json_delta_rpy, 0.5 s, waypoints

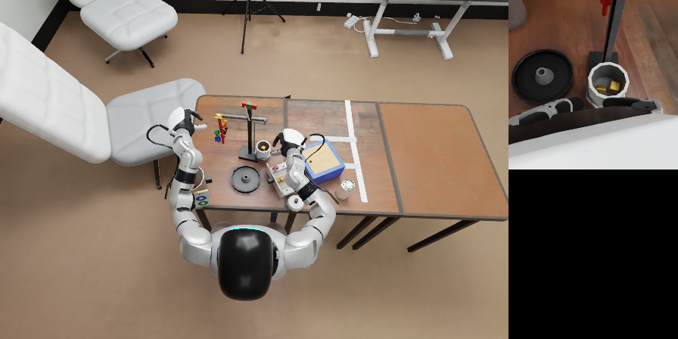R 451 -78 124, 16 65 -74, 98 -20 3, 21, tips -19 118 168, -20 150 172, -20 111 95, -39 113 88, -57 125 83. L 495 195 228, 47 -61 -64, 81 58 5, 21, tips 5 118 168, 5 151 171, 13 112 98, 34 115 95, 53 125 92. Camera -173 -20 1067, 49 1 -87, 4 -100 0

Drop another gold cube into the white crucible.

{"right": {"position": {"x": -24.7, "y": -19.3, "z": -1.6}, "rotation": {"roll": -8.5, "pitch": -5.6, "yaw": 12.5}, "grip": 0.27, "thumb": {"thumb_x": 0.1, "thumb_y": 0.7, "thumb_z": -0.3}, "index": {"index_x": 0.0, "index_y": -0.5, "index_z": -0.2}, "little": {"little_x": 0.0, "little_y": 0.0, "little_z": -0.1}}, "left": {"position": {"x": 0.0, "y": -0.1, "z": -0.1}, "rotation": {"roll": 0.1, "pitch": 0.0, "yaw": -0.1}, "grip": 0.25, "thumb": {"thumb_x": 0.0, "thumb_y": 0.6, "thumb_z": -0.3}, "index": {"index_x": 0.0, "index_y": -0.5, "index_z": -0.2}}}
